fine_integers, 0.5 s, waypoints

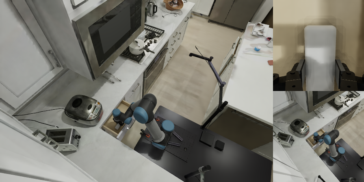R 475 131 -153, 0 0 -100, -100 2 0, 37. Camera -21 605 1434, 29 -49 -82, -86 -50 0
47459,13123,-15305,22011,-22401,89,3732

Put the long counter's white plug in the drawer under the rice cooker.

47494,12974,-15310,22011,-22402,95,5644
